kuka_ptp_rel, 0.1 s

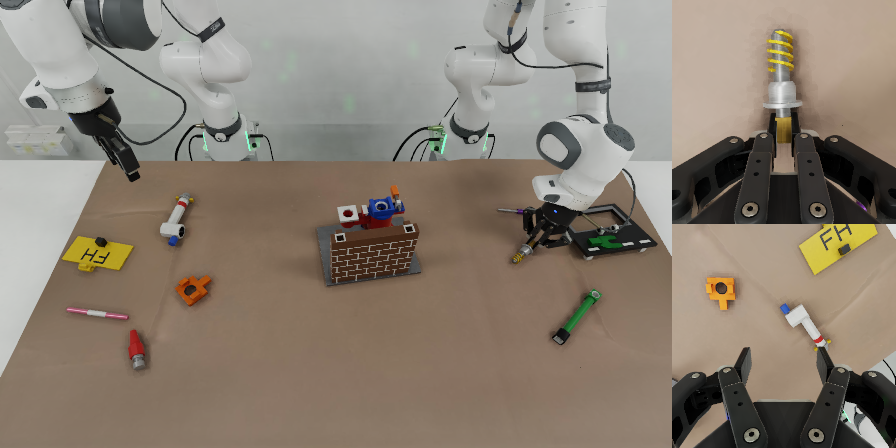R joints -3 -14 -4 -116 -1 102 39, 481 -463 296, 0 -1 -100, -70 -72 1, 66. L joints -7 1 13 -144 -20 148 80, 474 478 16, 10 -15 -98, -80 -60 1, 14. Camera 1058 -40 876, -60 1 -80, 0 100 1

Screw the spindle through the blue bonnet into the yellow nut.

L: PTP_REL {A1 -0.08, A2 0.00, A3 -0.09, A4 -0.18, A5 -0.12, A6 0.25, A7 0.11}
L: GRIP(0.0)
